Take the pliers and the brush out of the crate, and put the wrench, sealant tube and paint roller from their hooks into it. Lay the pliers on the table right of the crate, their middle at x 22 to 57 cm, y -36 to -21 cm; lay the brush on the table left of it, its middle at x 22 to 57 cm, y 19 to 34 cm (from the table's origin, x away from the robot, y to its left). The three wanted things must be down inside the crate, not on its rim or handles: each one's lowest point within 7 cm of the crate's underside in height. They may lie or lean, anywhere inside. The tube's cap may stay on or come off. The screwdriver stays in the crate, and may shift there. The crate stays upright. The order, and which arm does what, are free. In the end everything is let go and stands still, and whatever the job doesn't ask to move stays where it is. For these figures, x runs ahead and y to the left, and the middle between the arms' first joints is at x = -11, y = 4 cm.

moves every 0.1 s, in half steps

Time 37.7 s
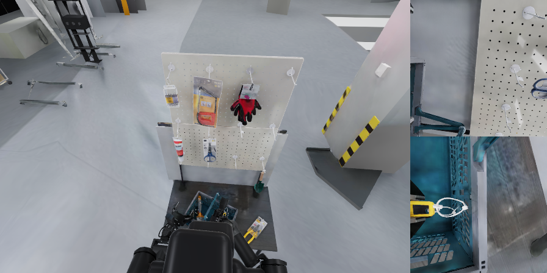C546 R530830382529589536587492451020e564772294 L473800393549498587586489451107e434773267

R498506506496502500517e509494519
R500500506502500498517
R500498502502500500515
R500498502500500500505
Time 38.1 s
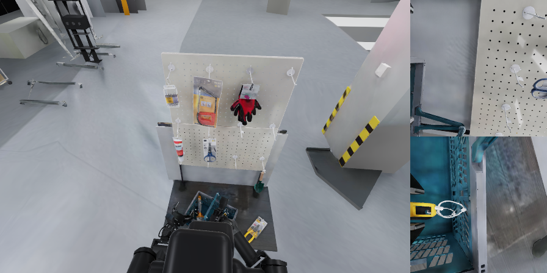C546 R530830383529589536586491451036e566771296 L473800393549498587586489451107e434773267

hold
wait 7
R500476500508494501500
R502450498514490503500
R514434497518488501500
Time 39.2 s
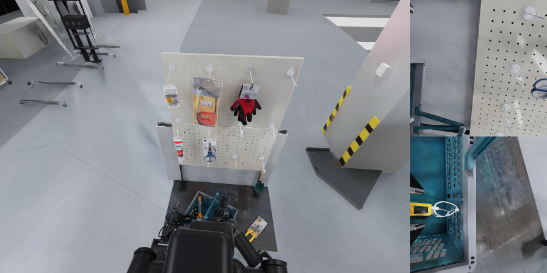C546 R531823384527586543589496454036e570771294 L473800393549498587586489451107e434773267

R524430496520486499500
R544422499522486499500
R558418500522486497500
R574420501520486495500
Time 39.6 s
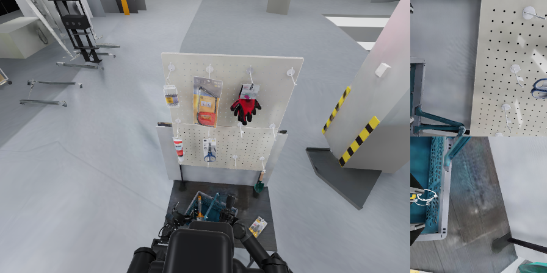C546 R539807384523579558593500463036e583769290 L473800393549498587586489451107e434773267

R578426501520486495500
R584428502520488495500
R584432502520488495500
R586432502520488493500
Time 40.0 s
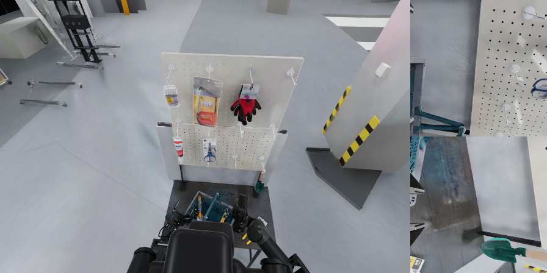C546 R555793385519569570596502472036e601761284 L473800393549498587586489451107e434773267

R588432500518488493500e575448457
R586432502518488495500e573440453
R588432502518488495500
R586434500518490493500
